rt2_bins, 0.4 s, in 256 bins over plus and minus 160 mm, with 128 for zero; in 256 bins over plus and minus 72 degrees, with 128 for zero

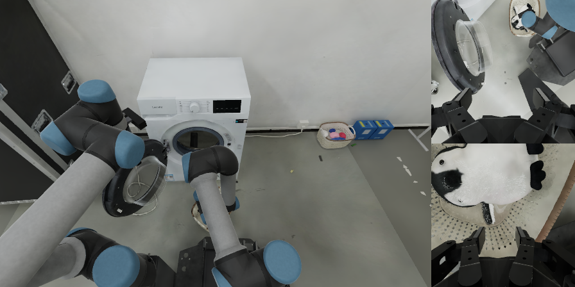R 369 -31 174, -11 -20 -97, -32 -92 22, 43. L 333 249 927, 2 2 -100, -68 -73 -2, 85. Camera -108 -36 1530, 63 -3 -78, -4 -100 1

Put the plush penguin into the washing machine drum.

0 127 131 64 125 129 128 125 128 128 128 128 128 128 0
